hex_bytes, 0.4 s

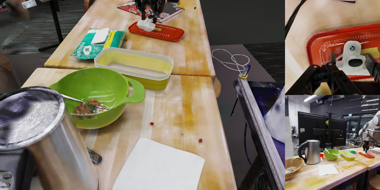R 28 392 963, 0 100 0, 82 0 -57, 54. Camera 439, 0 65 76, 100 0 0

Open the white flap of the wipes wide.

8057FA7F8800800800627
